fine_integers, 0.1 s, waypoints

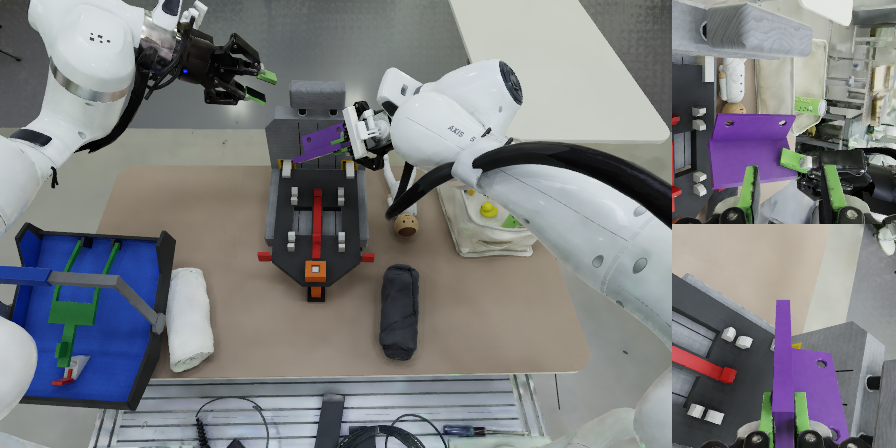R 564 -34 320, 30 67 -67, 74 28 61, 13. L 625 109 413, 19 -81 -55, 7 -55 83, 42. Camera 0 2 897, 55 -3 -83, -2 -100 3
56445,-3438,31968,-13653,-24616,-12374,1308,62537,10888,41317,21492,1870,1676,4215

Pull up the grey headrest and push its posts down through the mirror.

58720,-3405,31367,-14180,-21828,-12215,0,64234,11249,40199,20992,-663,3184,4826
